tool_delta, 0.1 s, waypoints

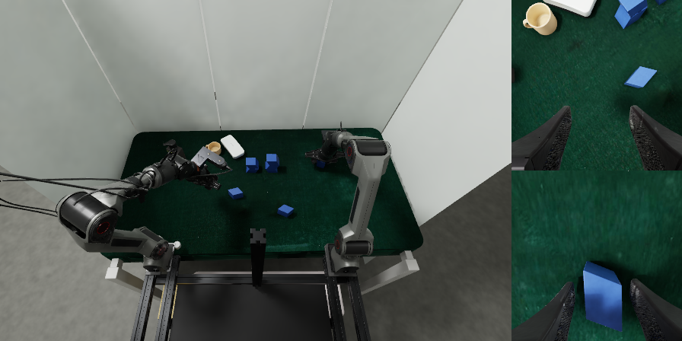R 292 916 668, 0 97 26, 100 0 0, 57. L -174 779 494, 18 88 43, 84 9 -54, 59. Camera 941, 0 83 56, 100 0 0

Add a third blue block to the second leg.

R501501499501500499504 L493499501497499487501
